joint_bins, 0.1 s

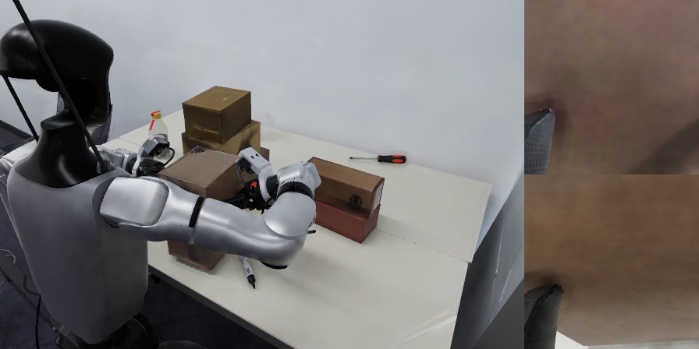R joints -45 -69 36 2 49 18 81, 238 -104 148, -19 84 -50, 97 11 -20, 65. L joints -17 36 0 -22 -48 51 -58, 226 27 151, 8 -99 -7, -89 -11 44, 67. Camera -273 -499 595, 73 46 -51, 53 -85 1

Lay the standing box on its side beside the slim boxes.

128 128 128 128 128 128 128 205 128 128 128 128 128 128 128 205
